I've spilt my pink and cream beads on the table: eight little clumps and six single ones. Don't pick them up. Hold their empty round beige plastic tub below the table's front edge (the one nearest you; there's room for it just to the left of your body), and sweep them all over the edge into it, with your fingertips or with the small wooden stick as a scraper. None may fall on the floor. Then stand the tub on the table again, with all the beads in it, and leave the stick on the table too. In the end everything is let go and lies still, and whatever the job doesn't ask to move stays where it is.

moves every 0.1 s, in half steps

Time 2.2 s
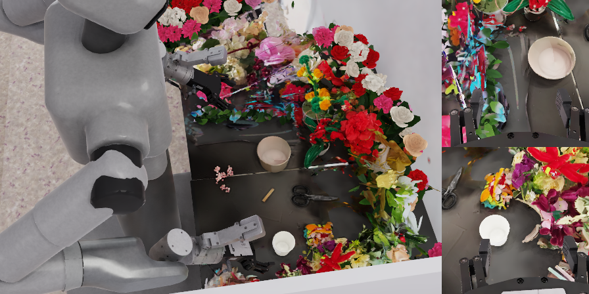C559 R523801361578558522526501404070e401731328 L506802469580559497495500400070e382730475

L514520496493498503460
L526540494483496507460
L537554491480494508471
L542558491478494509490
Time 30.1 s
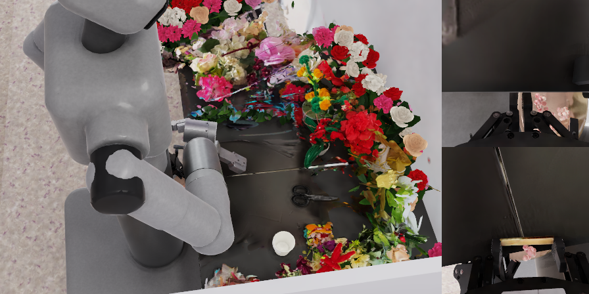C559 R478851431492600501492500400049e491755357 L474865440567566468512447416004e398748466

R482500503500482504490
R477500503500482506490
R472498501499484509490
R494478500499494507490
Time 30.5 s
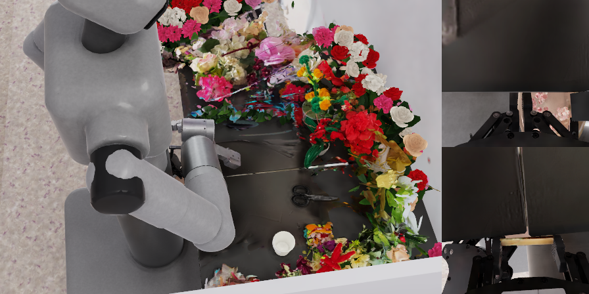C559 R473850431486599499504500400049e492755358 L474865440567566468512447416004e398748466

R516456502500502504490
R546456507502510506490
R562466504502514506490
R565474501500516506490
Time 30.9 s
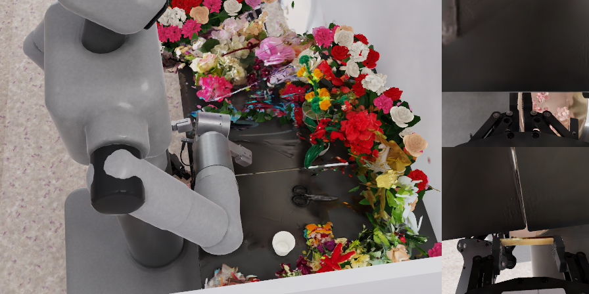C559 R481842432481598501497501400049e495753356 L474865440567566468512447416004e398748466

R548480502500512504490
R555466501500512504490e507496491
R564448502501514508490e512492486
R544464506502512506490
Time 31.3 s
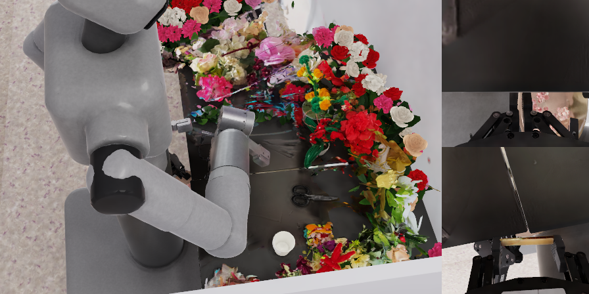C559 R490836432476597503489500401049e498751354 L474865440567566468512447416004e398748466

R520488502
hold
hold
R523506493498508496490 L487502521
R546514485496518491490 L474502541
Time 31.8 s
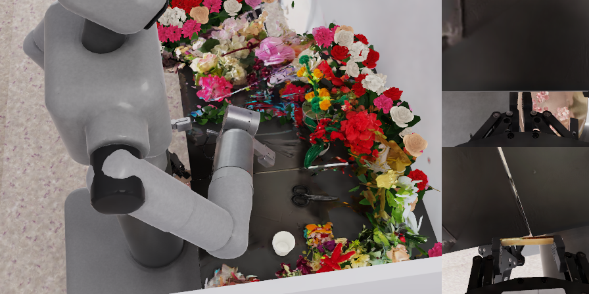C559 R494835431478597504483500401049e498751353 L473865442568566467512446416004e397748467

R565520479495524489490 L460506549
R569518478495526489490 L453506539
R557514481496522491490 L461504527
R557516481496520491490 L461502527
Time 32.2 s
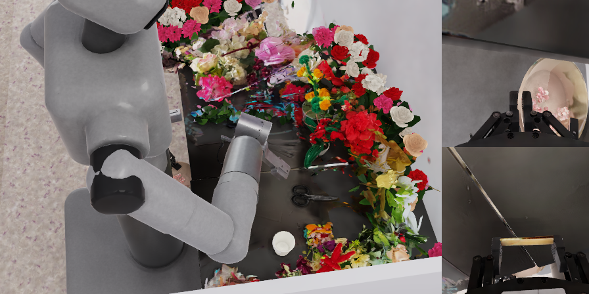C559 R506839427485599504467499405049e499750351 L466865449568566467512447416004e395746470

R565518479495524489490 L458500528
R559516480495522489490e491506499 L459502526
R558516483495520489490e490506502 L475478517
R557520481496524491490 L487450510
